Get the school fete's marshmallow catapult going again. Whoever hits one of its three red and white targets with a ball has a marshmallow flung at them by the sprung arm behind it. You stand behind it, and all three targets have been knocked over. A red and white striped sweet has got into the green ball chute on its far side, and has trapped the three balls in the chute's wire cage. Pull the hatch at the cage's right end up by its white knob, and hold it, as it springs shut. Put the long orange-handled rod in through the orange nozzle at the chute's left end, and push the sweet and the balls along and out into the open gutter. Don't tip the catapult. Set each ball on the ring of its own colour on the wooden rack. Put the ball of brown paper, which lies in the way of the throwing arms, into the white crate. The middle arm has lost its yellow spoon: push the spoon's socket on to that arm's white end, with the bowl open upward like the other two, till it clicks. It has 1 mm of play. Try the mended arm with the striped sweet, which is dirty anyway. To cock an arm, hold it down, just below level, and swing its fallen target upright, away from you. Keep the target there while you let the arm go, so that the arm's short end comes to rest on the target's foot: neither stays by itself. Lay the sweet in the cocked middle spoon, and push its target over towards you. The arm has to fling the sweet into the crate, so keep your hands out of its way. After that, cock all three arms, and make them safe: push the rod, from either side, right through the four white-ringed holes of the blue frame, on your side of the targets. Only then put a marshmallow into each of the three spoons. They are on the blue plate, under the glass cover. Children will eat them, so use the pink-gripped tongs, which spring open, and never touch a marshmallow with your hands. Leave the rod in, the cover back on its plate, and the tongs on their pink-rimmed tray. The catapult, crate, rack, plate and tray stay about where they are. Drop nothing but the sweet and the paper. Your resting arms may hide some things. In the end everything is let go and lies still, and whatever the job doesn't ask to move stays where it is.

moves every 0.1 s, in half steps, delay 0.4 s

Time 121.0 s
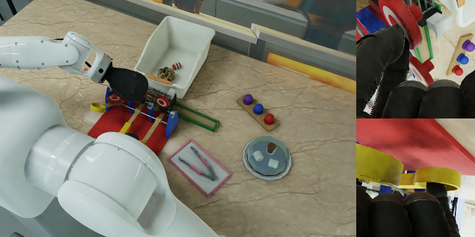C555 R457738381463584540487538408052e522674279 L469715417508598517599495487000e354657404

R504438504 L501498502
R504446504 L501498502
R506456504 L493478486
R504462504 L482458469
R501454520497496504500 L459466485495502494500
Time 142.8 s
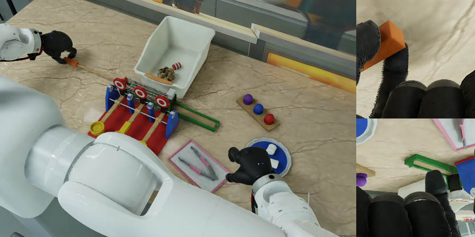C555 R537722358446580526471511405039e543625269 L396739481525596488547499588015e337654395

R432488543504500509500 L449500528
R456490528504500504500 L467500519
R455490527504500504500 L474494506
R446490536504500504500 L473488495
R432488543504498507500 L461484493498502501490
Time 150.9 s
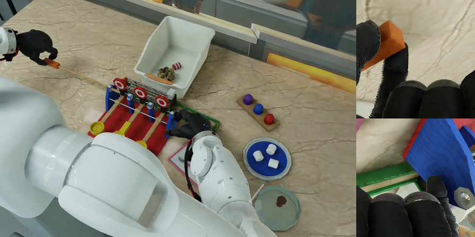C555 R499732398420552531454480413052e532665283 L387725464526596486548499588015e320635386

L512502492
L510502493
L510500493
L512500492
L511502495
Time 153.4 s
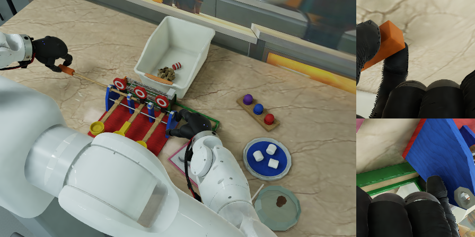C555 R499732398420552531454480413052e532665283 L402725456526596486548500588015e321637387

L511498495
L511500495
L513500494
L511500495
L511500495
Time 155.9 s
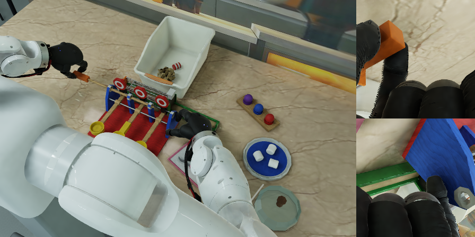C555 R499732398420552531454480413052e532665283 L416725449526596486548500588014e324643388

L511500495
L511500495
L511500495
L513500494
L513500494
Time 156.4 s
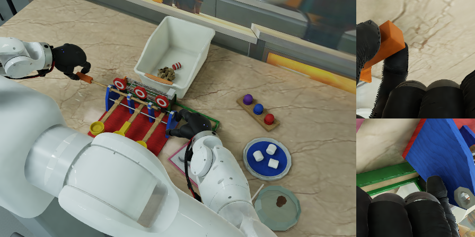C555 R499732398420552531454480413052e532665283 L419725447526596486548500588014e325644389

L511500495
L511500495
L513500494
L513500494
L511500495
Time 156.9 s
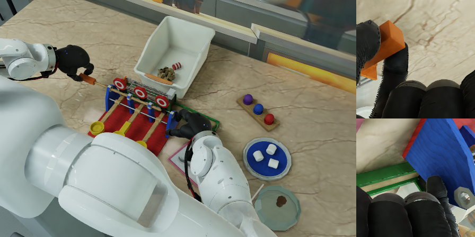C555 R499732398420552531454480413052e532665283 L421725446526596486548500588014e326646389

L513498494
L511498495
L513500494
L513500494
L513500494
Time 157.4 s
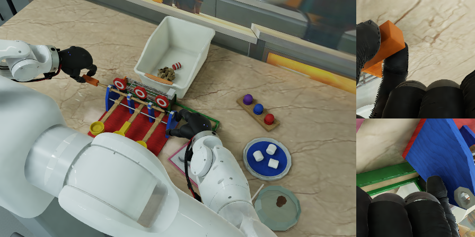C555 R499732398420552531454480413052e532665283 L424725444526596486548500588014e327647389

L511500495
L511500495
L511500495
L513500494
L513500494
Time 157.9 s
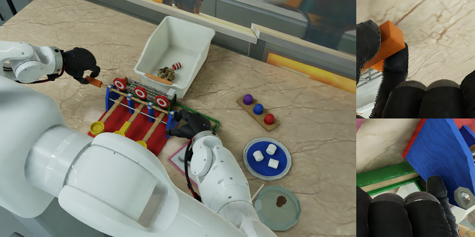C555 R499732398420552531454480413052e532665283 L427725443526596486548500588014e328649390

L511498495
L511498495
L513500494e504514496
L513500494e504514496
L512500492
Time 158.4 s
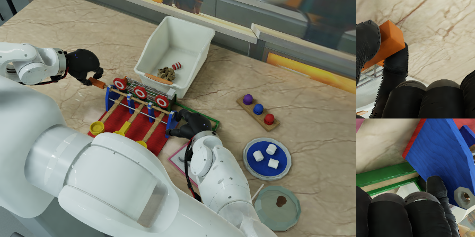C555 R499732398420552531454480413052e532665283 L430725441526596486548500588014e329650390

L513500494
L511500495
L505500497
hold
hold
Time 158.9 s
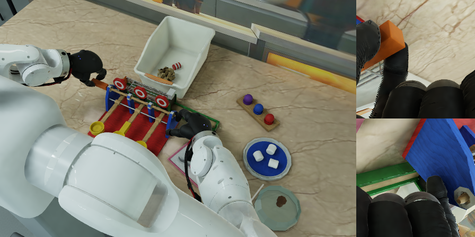C555 R499732398420552531454480413052e532665283 L433725440526596486548500588014e331653390

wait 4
R519502484496502497500 L502500499500500500526
R536502469496504491500 L502500499500500500526
R537506453492510479500 L501500497500502500516
R526506445490512471500 L495500503
R515504439490510471500 L494500505
R515504439488512472500 L497500504
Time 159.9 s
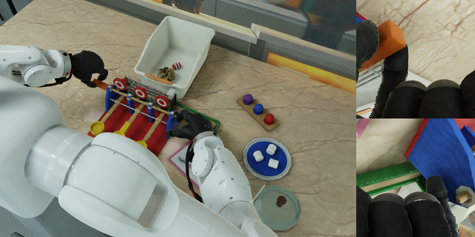C555 R501732396421553531453480414052e533663282 L434725439526596486548499588024e331653390

R514508437488512472505 L483478511
R514506437490512471505 L469454518
R512508443489510474500 L456444528
R507506452489508478500 L452448528
R507504461493508481500 L455458527
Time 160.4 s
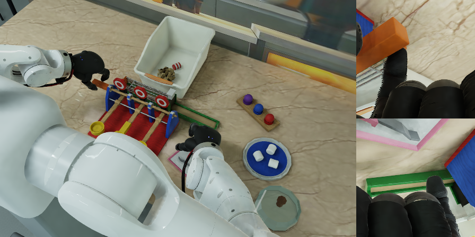C555 R509733383441573534439487422053e537653274 L434724439526596486549500587033e330652390

R505504469496506487500 L462466523
R501504475495504489500 L467476519
R502504481496504491500 L472480516
R501504484497502495500 L478486513
R500504487497502495500 L483488511
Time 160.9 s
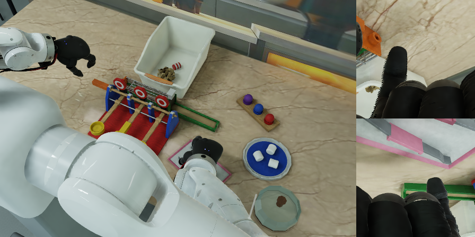C555 R513734372461586533430495429056e538648270 L423713445526596486548500588033e324641389

R501502488 L484490508
R497502490498502496500 L486492507
R500502491 L487494506
R498502492498500496500 L488494508
R500502491498502496500 L488492508
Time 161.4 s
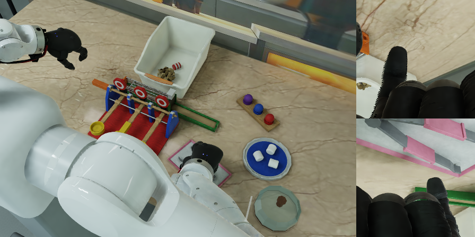C555 R514734368469590531427499431056e538647269 L417709448526596486548500587033e321636387

R498502492 L492494506
R497502495 L496496502
hold
hold
hold
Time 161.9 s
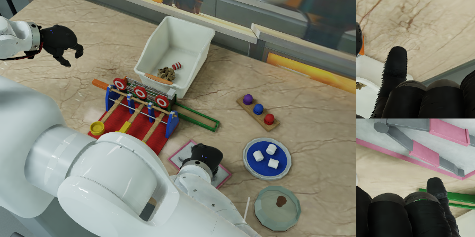C555 R514735366472591531426500432056e538647269 L414707449526596486548500587033e320633387

hold
R517514512500498500500
R535528525500496500500
R536536522
R521538514
R505532506
R501522502
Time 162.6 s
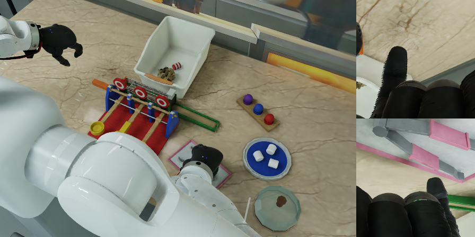C555 R516737367471591530427499431056e538648269 L414707450526596486548499588033e320633387

R502510504500500500487
R501502502500498500487
R501500502500498500485
R503500501499500498490
hold
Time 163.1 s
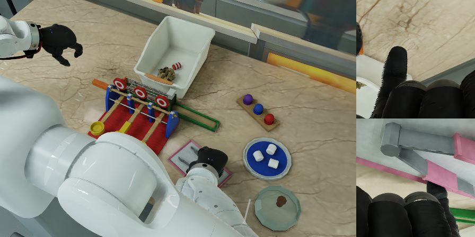C555 R519744369471591530427500431054e536652271 L414707450526596486548499587033e320633387

hold
hold
hold
R500478500
R500456500
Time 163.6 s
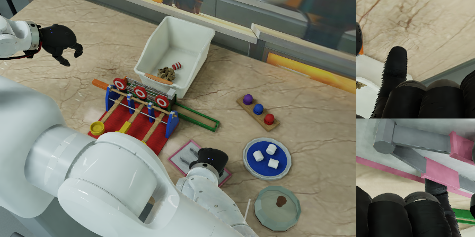C555 R519744369472591530428500431036e536652271 L414707450526596486548499587033e320633387

R503442501
R503442501
R503464501
R503486501
hold
hold
